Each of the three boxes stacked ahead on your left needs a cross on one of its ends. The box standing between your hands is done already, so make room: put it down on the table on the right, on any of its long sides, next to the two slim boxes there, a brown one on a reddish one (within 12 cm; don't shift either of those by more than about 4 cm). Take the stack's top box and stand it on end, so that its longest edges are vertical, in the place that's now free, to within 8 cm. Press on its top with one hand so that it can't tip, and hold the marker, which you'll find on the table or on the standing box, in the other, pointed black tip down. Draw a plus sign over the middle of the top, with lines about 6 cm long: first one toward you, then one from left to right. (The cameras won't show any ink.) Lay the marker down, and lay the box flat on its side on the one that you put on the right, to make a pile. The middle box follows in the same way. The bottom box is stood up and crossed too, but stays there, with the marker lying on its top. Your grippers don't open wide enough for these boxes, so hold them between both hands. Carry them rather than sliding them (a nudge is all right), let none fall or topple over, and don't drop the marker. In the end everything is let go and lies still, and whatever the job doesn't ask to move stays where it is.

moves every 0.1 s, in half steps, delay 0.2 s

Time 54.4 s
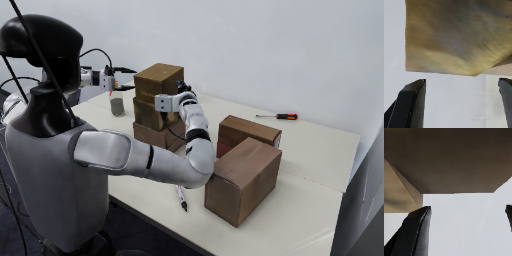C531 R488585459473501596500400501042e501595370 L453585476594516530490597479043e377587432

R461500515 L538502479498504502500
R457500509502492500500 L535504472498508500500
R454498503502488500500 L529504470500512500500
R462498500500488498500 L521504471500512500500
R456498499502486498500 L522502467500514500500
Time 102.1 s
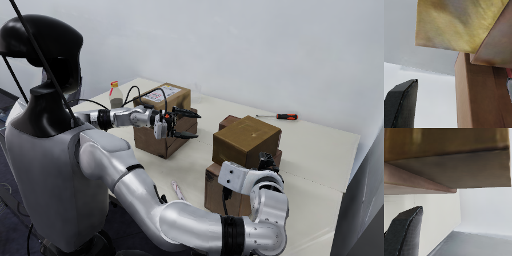C531 R538596376511527596519405524052e494589325 L505600422597509477487598483053e414602432

R471480491504494496500e480508482 L458476521
R470480499504494496500 L458476517496500498500
R464488504502494498500 L448480522496498500500
R455488507502492498500 L432480536498494502500
R469492508500494498500 L458480519
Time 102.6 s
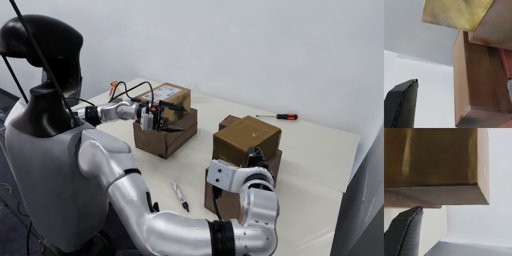C531 R530592375507522597515403521052e489590321 L492599431597512481483596478053e403602434

R467494514500492500500 L456480519498498500500
R460498521500492502500 L446482524498496502500
R449500528500488502500 L430484536500492504500
R464500520498492500500 L456482519
R465502526498492500500 L456482519500496500500
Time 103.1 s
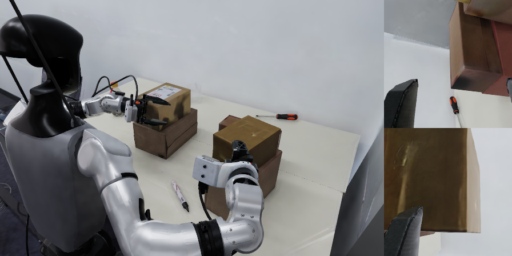C531 R520589379500519598512403519052e485592318 L478597439598516486481595477053e390599434

R460506535498492502500 L447484526500494500500
R447508544498488504500 L430488538500490504500
R462510533496492502500 L454484521
R462512539498492504500 L456484521502494500500
R457514549498490504500 L449488526502492500500
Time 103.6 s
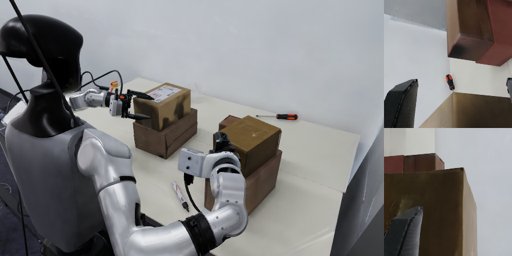C531 R512589386493518598511402518052e483595318 L467596445598520492479595476053e380595432

R447516561499488506500 L434490540504490504500
R445520565499488506500 L438486539504490502500
R447522567499490506500 L442488541504488502500
R450524568496490504500 L444490541504486502500
R467522544495494505500 L465488528504490500500
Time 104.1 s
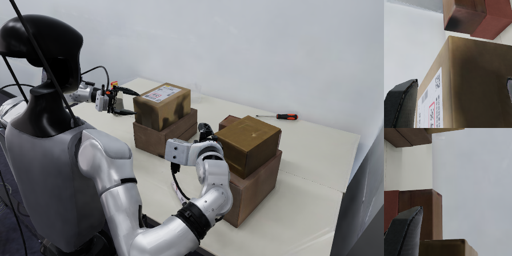C531 R503590399485514598511402516052e484599322 L455596451597524498477594476053e373589429

R469524546495494505500 L469490530504492498500
R468524556496494504500 L468496534504490500500
R460526571496492504500 L457500543504486502500
R471526546495496505500 L471498530504490502500
R473530547495496505500 L477498531504490500500
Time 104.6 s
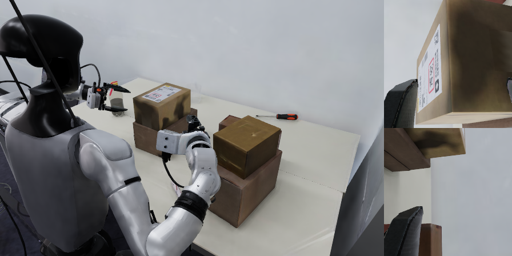C531 R495591412479513597511402516052e488603328 L447597458597525506477594476053e369586426

R472530556496496504500 L480502535504488502500
R466530572496496502500 L475508543504484504500
R479532547492498503500 L483506530502488502500
R483534548492500503500 L490508531504488502500
R485536558 L496510537504486500500
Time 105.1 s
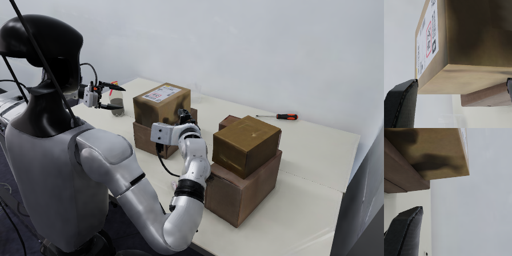C531 R490594424476512596513402516052e491607339 L443598464595527514477594476053e369586426

R479534577 L497514547504482502500
R486534550 L496510535502486502500
R490536550494502499500 L506516534502486502500
R493536559496504498500 L517520538502486502500
R492534571496504498500 L521524544502484500500
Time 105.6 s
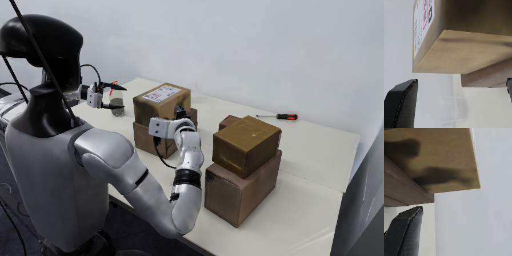C531 R487599436476513596514403517052e492610350 L443600470594526521479595476053e371589427

R494534549494504497500 L510520535502486502500
R499532540494504497500 L511520529502488504500
R498526536496504496500 L517514526502488502500
R498522536498504498500 L521514524502490500500
R499520530 L515514522502490502500
